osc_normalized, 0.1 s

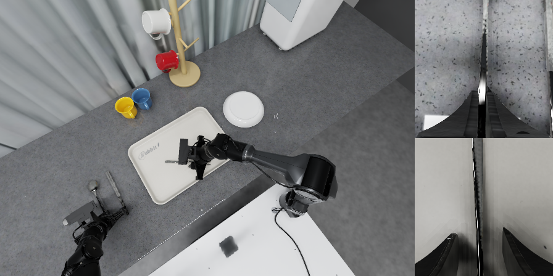R 343 -56 16, 27 38 -88, 81 -58 0, 37. L 351 309 13, 50 -1 -86, -1 -100 0, 8. Camera 155 -4 760, 29 -20 -93, -56 -83 0

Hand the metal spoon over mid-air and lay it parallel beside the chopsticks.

[0.000, 0.000, 0.000, 0.000, 0.000, 0.000, 1.00, 0.000, 0.000, 0.000, 0.000, 0.000, 0.000, 0.23]
